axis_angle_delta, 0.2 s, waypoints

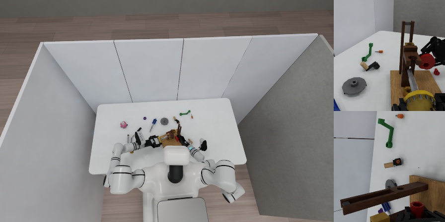R 339 -80 82, 74 46 -49, -45 -20 -87, 20. L 320 76 84, 35 -80 -50, -92 -40 0, 55. Camera -120 43 1356, 48 -3 -88, -4 -100 1

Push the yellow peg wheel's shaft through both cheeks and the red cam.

right position: 0.0 0.0 0.0; rotation: -0.13 -0.21 0.97 0.1; gripper: 0.0
left position: 0.1 0.1 -0.1; rotation: 0.97 -0.11 -0.21 0.3; gripper: 1.3
